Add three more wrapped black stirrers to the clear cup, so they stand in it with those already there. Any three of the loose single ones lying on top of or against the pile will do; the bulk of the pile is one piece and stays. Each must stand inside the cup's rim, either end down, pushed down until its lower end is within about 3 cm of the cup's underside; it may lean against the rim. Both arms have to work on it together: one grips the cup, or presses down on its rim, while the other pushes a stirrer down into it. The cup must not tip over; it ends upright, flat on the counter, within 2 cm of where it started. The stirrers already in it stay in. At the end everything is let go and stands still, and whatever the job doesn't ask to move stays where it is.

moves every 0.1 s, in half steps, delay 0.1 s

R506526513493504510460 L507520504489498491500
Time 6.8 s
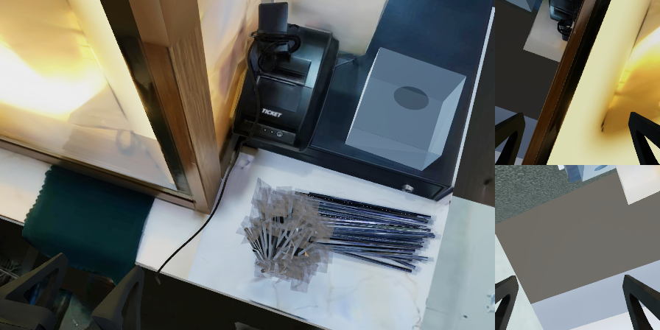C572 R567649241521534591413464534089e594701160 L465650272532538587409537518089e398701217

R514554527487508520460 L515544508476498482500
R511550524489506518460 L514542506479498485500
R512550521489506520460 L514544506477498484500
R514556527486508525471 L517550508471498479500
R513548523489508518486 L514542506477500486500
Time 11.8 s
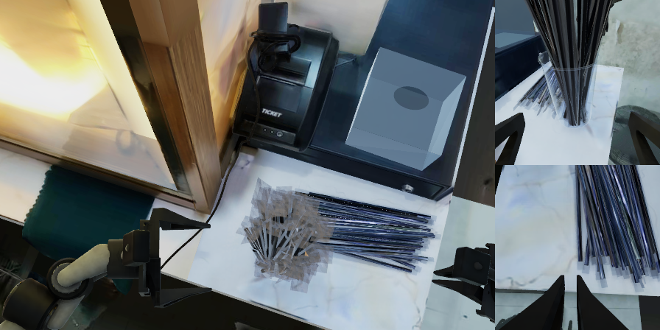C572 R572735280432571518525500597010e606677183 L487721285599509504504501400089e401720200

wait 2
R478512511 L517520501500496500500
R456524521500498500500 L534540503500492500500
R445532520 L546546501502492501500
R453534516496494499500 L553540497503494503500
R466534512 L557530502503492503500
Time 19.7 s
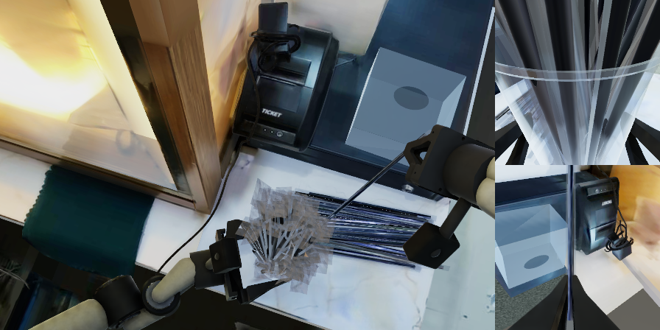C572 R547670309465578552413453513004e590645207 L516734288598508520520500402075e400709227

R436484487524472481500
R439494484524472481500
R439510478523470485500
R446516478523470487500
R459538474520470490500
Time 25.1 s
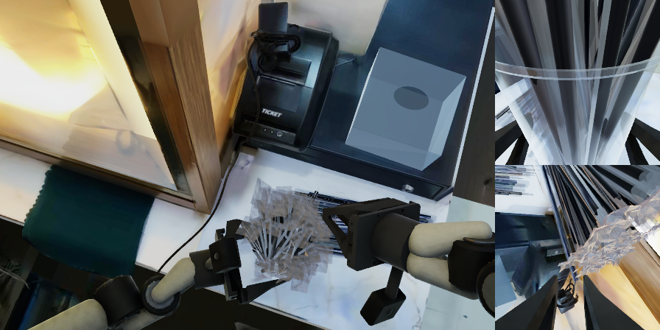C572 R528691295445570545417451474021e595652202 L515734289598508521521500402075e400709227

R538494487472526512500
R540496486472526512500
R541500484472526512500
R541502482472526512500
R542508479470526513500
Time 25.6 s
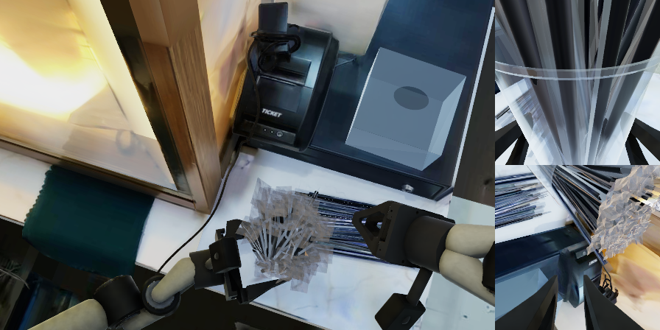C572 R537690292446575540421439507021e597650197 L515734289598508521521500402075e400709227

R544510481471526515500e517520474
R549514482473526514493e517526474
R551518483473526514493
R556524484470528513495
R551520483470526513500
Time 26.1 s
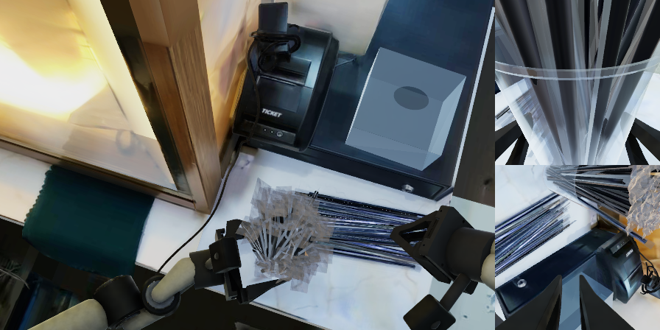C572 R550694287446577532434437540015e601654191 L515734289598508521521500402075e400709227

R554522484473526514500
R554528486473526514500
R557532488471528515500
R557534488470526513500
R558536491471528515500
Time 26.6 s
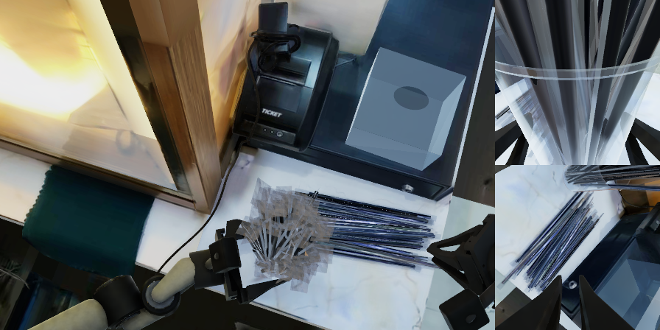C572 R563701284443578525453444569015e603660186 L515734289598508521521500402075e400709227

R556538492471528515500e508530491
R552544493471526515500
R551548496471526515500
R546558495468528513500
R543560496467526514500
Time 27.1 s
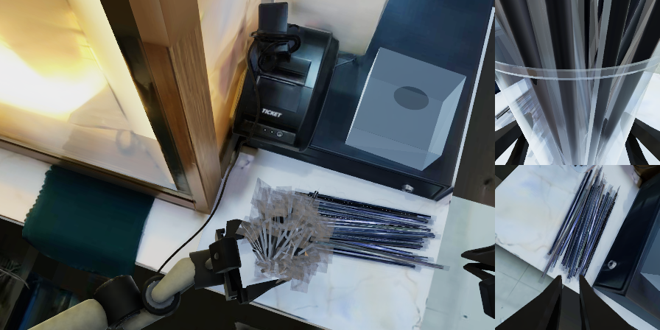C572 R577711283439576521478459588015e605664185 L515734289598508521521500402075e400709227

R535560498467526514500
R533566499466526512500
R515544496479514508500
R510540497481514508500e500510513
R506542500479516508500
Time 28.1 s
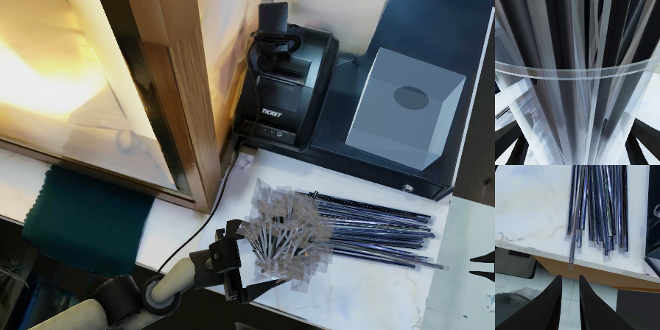C572 R585730284433572514510490599015e604665193 L515734289598508521521500402075e400709227

R496520501491506505500
R499518502493508504500
R497514503492506502500
R497514503492506502500
R496516501492506502500
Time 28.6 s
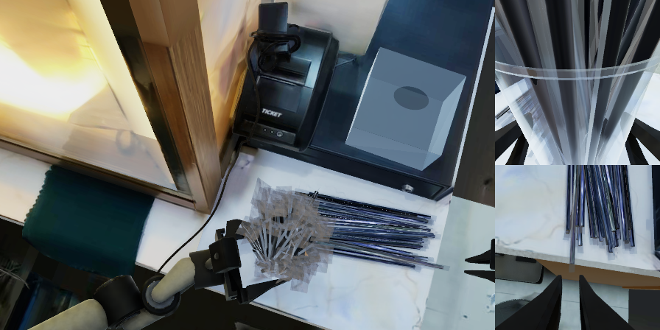C572 R585734284431571513516497599015e603665195 L515734289598508521521500402075e400709227

R498510501497504503500
R498504501
hold
hold
hold
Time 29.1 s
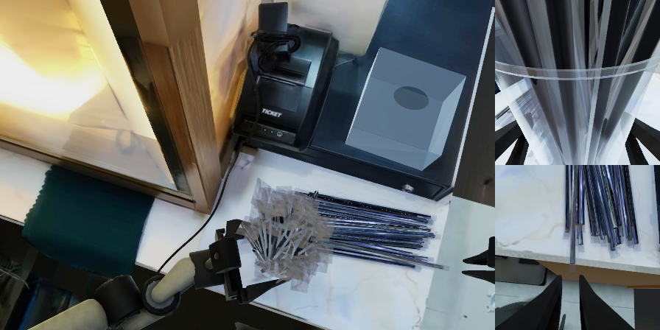C572 R584735284431571513518499598015e603665196 L515734289598508521521500402075e400709227

R477512507
R457526508
R452536506
R461538501496500499500
R477532500
R483524499
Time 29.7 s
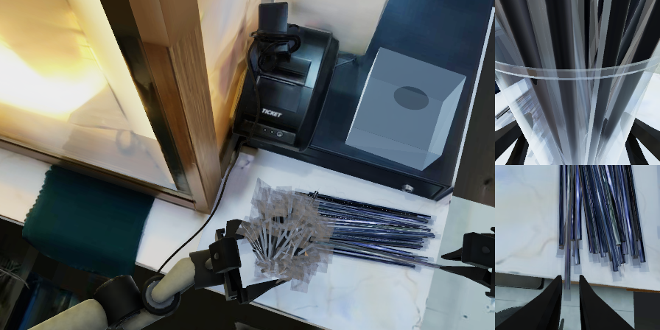C572 R577741287431571514519499598015e603666199 L515734289598508521521500402075e400709227

R491518498
R495514497
R498508499
hold
R498500501500500500485
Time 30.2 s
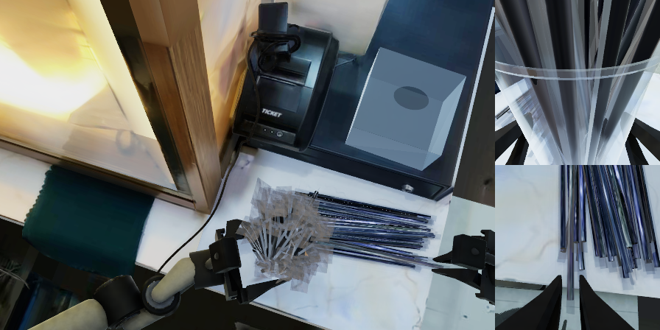C572 R576744286431571513519500598015e602667200 L515734289598508521521500402075e400709227

R498500501500500500485
hold
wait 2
R500492500
R502486499
R517482480
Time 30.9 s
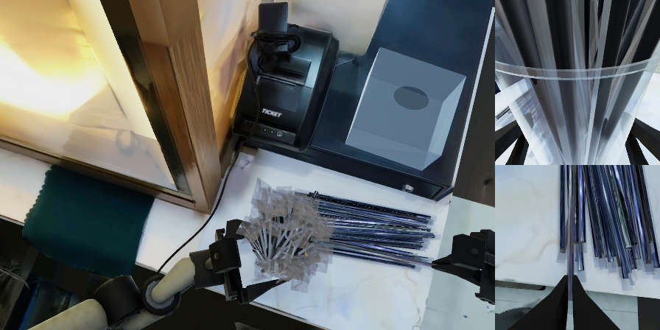C572 R576744286431571513519500598004e602667200 L515734289598508521521500402075e400709227

R529482462
R531490462
R513492467
R501496466
R499496469
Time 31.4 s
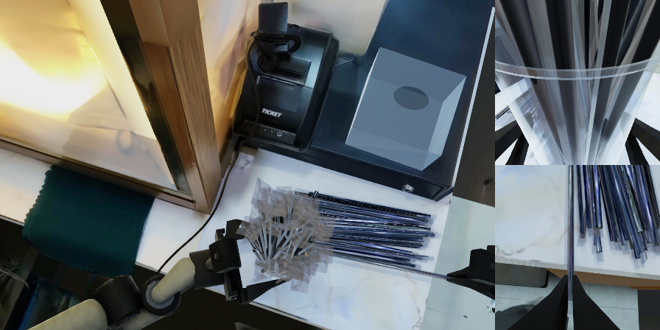C572 R580741280431571514519500598004e604666193 L515734289598508521521500402075e400709227

R501496475
R500496479
R499498482
R499500482e500494487
R499500482e499492490
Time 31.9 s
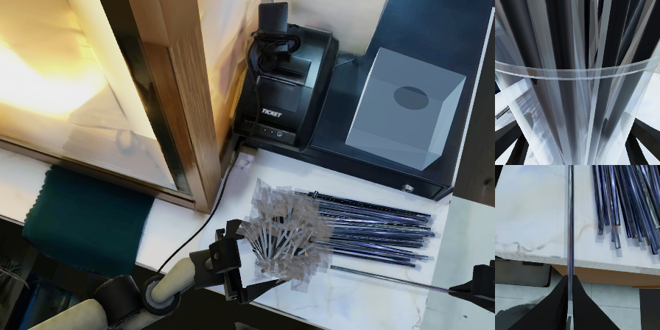C572 R580740275431571514520500598004e605666187 L515734289598508521521500402075e400709227

R498498486
R495494491
R496498495
hold
hold
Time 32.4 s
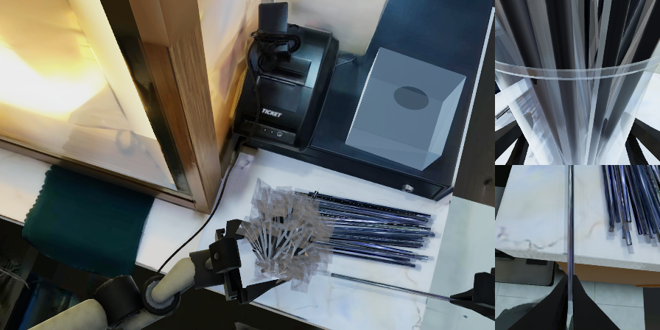C572 R580740272431571513520501598004e605665185 L515734289598508521521500402075e400709227

hold
hold
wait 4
R506478515511490495497
R511454532521480488497
R517438543526474482497
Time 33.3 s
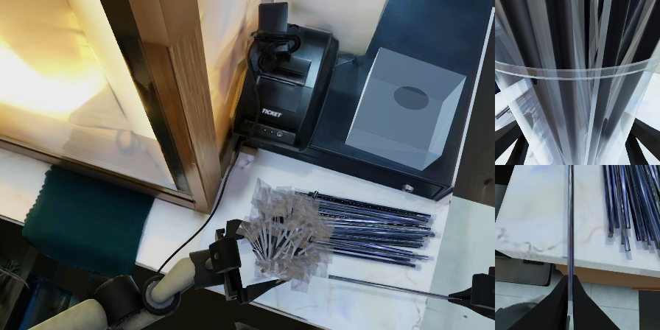C572 R579737274432572514515495599004e605665185 L515734289598508521521500402075e400709227

R516442539525474480497
R508446535524474481497
R504444534522474481497
R500436537521474479497
R497434538523474479497
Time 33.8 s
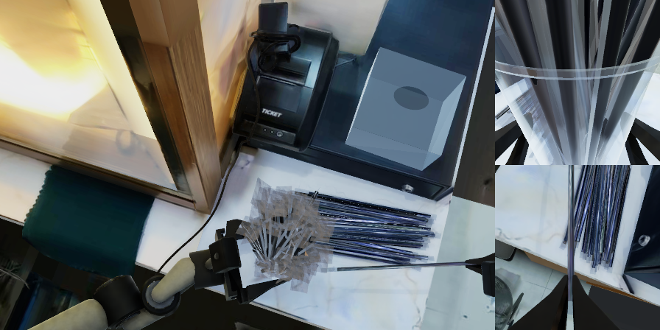C572 R581720285440578518490470595004e603661190 L515734289598508521521500402075e400709227

R492436536524474481497
R489436534524474481497
R483434536524474481497
R480430537525474480497e486484525
R475430534525474480497e486484523
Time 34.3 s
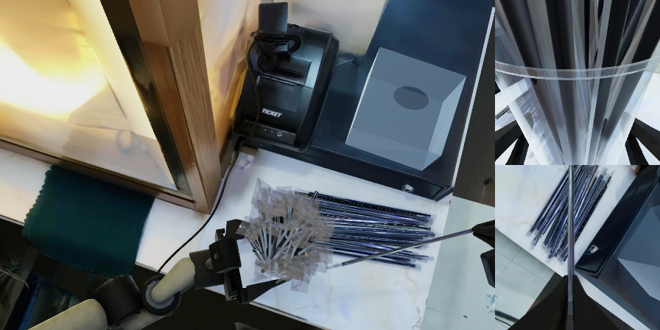C572 R578703293448582523463454581004e600655196 L515734289598508521521500402075e400709227

R474436531524476483497
R467438528524476483497
R460432528526474482497
R457436525525474480497
R457436525525474480497
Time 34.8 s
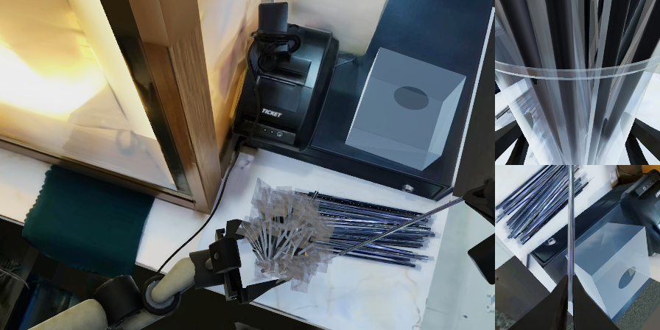C572 R570687300455584531439446558004e596650202 L515734289598508521521500402075e400709227

R452438520526474482497
R451442518526474482497
R447448511525474480497
R446452509525474480497
R443458504526474482497
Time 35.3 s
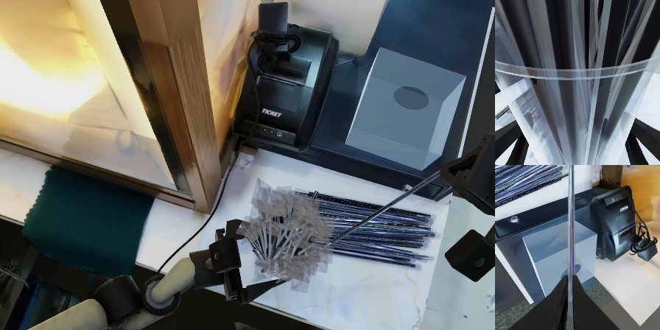C572 R558673304460583540420447529004e592646205 L515734289598508521521500402075e400709227

R445462504527474484497
R443472498527474484497
R444484493524474483497
R445494489524474483497
R446500485525474484497
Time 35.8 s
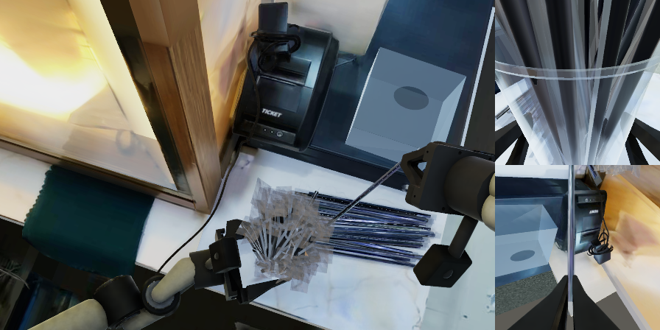C572 R544664303463578551409458497004e591646206 L515734289598508521521500402075e400709227

R451516481523472487497
R457526481522472489497
R463548482519476492497
R468562482515478496497
R482552487508484500497
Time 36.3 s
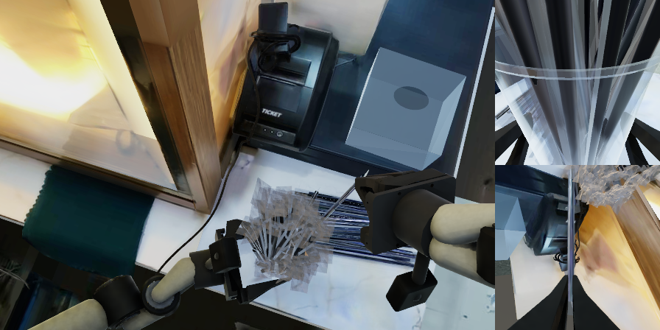C572 R532670298459572555409473467004e593653205 L515734289598508521521500402075e400709227

R487550491507486502497
R483556490509482502497
R481548491507484502497
R486556496503486503497e507510490
R487548498506486505497e507500488
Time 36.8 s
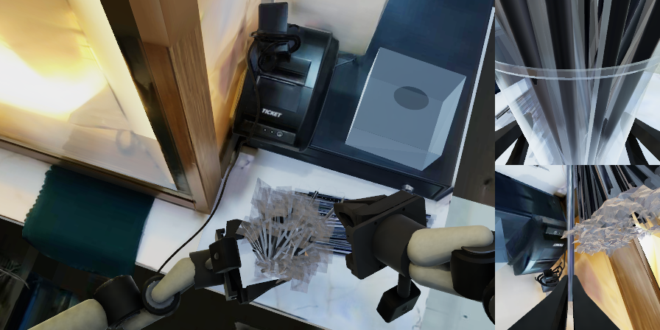C572 R528685295451570552415475453004e596663204 L515734289598508521521500402075e400709227

R488544495505486503497
R494518500505492503497
R494522500503494503497
R494524500503494503497e501486496
R493526498502494501497e501480496
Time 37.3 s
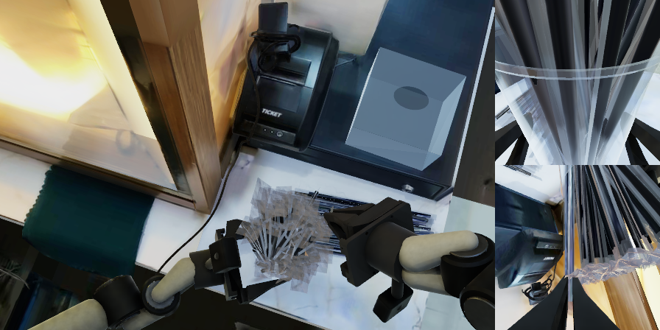C572 R526694294445567549421475445004e598664203 L515734289598508521521500402075e400709227

R496514499504494499497
R493496504507494502497
R495506504
R495510504502498501497e498488501
R494512502502496501497e498484501
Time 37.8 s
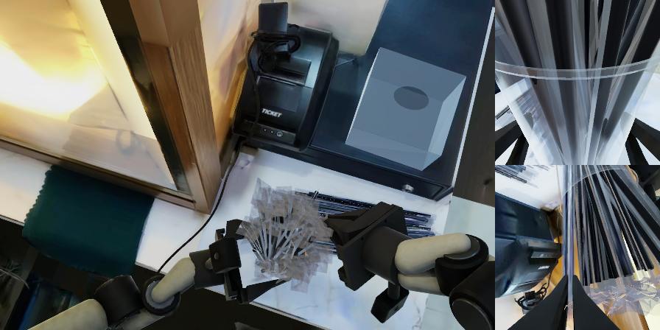C572 R525699293442567547423476441004e598663203 L515734289598508521521500402075e400709227

R496510501
R495498504
hold
hold
hold
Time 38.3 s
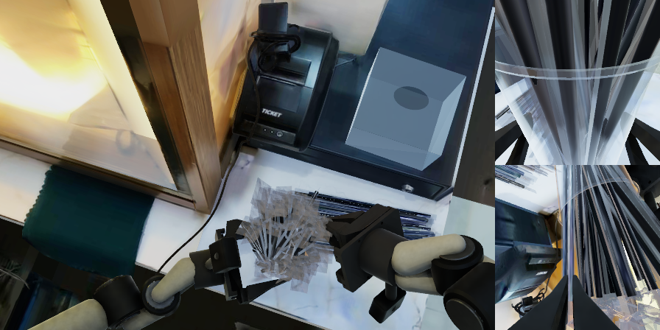C572 R524701293441566547424476439004e598661203 L515734289598508521521500402075e400709227

hold
hold
hold
R500500500500500500519
R500500500500498500519
R500500500500498500516
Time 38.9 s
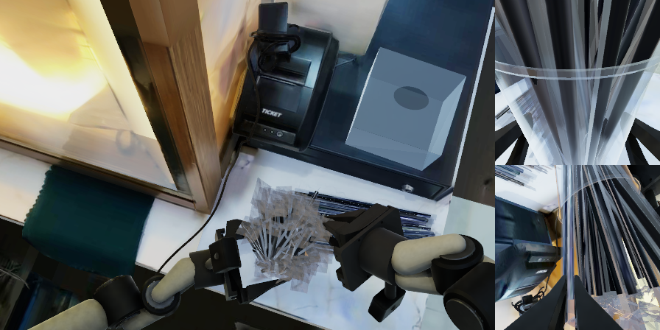C572 R524700293441566547424476439013e598661203 L515734289598508521521500402075e400709227

hold
hold
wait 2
R508472500498502501500
R519446501494504502500
R521444500485514506500
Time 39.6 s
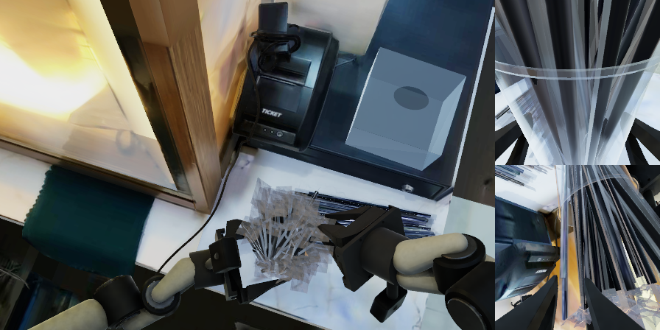C572 R525698293441566546425475439022e598661203 L515734289598508521521500402075e400709227

R518460499478524511500
R519480494472528510500
R523484493472526510500
R527480494474526510500
R527480492474526512500
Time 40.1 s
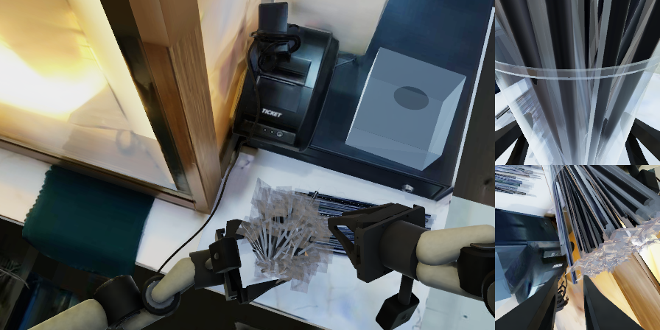C572 R529691292443570543418457462022e597655201 L515734289598508521521500402075e400709227

R528486490472526512500
R530490487472526510500
R532492487472526510500
R531494485474526510500
R532500482474526510500
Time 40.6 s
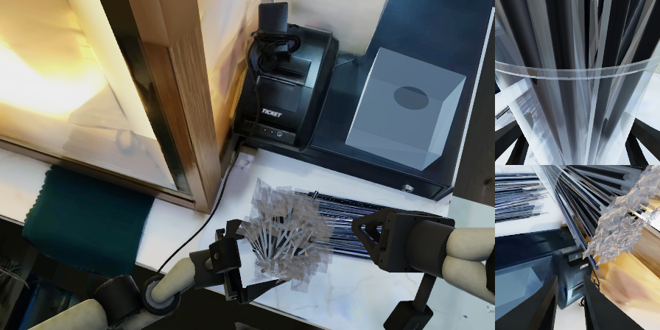C572 R537689290445575538418443495022e597652197 L515734289598508521521500402075e400709227

R532504482472524512500
R537504485472526512500
R537508485474526512500
R537512485474526512489
R540514486472526512489
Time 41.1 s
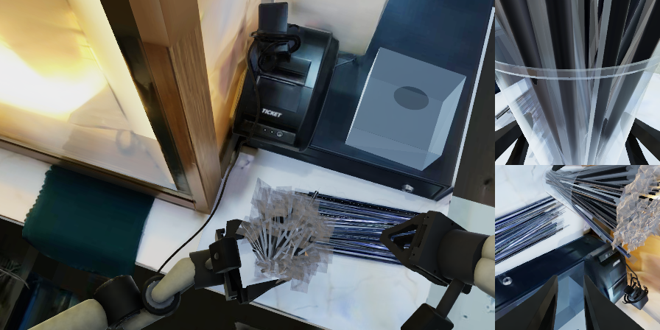C572 R546691286445578531427437528020e599652192 L515734289598508521521500402075e400709227

R540518488472526512493
R538520487472524512500
R540526486472524512500
R541528490472526512500e513532482
R539532491472526512500e512532484
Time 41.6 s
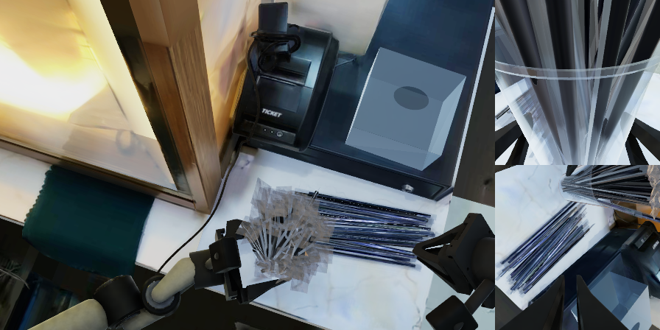C572 R557697283444579525444442558010e602655188 L515734289598508521521500402075e400709227

R539536491472526512500
R540544493470526513500
R534540494473524514500
R533544499472524512500
R537552500470526513500
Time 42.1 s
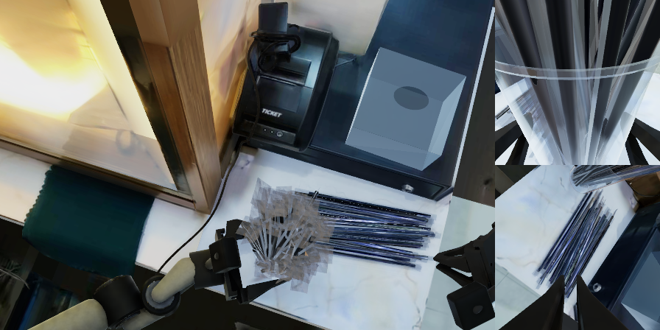C572 R566706282440578519465453581010e604659186 L515734289598508521521500402075e400709227

R532558501468526513500
R528558502468526513500
R522562504468526511500e500506521
R520564503468526511500e498510523
R509562504472524510500
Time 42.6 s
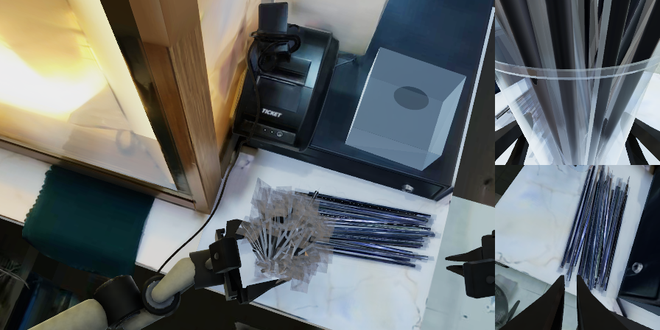C572 R573720283435575515491473596010e603660190 L515734289598508521521500402075e400709227

R504552505476520509500
R500542506481516508500
R501524504489508505500
R499518504493506504500
R498516507492508502500
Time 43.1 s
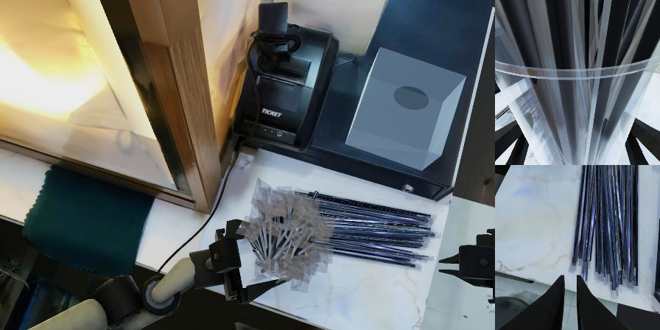C572 R574730284432572511506490599010e603662195 L515734289598508521521500402075e400709227

R495518506490508503500
R495516504493506504500
R495512506495506504500
R497512505494506502500
R497512505494506502500
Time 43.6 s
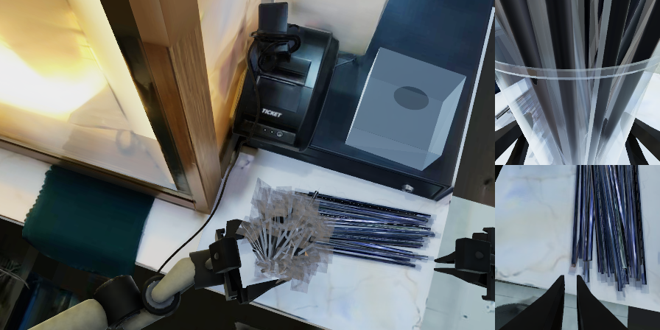C572 R573734285431571511511496599010e602662197 L515734289598508521521500402075e400709227

R497512505494506502500
R497508505
R499502504
R501496504
R499496504
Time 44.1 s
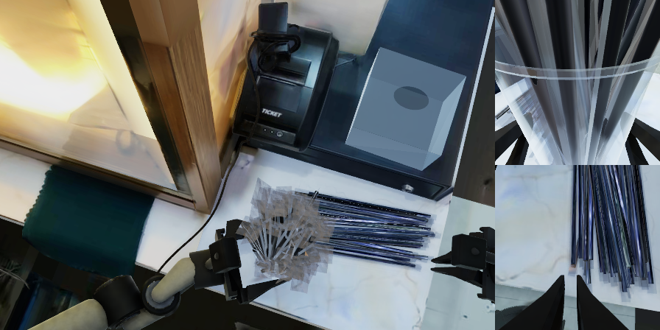C572 R573737285431571510514499599010e602662199 L515734289598508521521500402075e400709227

R499498502
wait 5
R472510504
R444520508
R436524502
R447530497496500501500
R456532500
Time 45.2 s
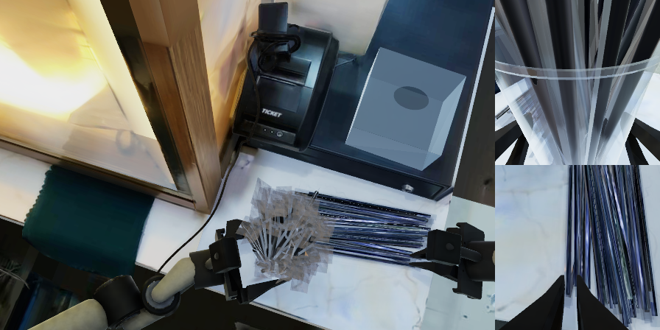C572 R564739287431571512515498599010e601662202 L515734289598508521521500402075e400709227

R464526498
R480522495
R492516494501502502500
R494512493
R495510489498504501500
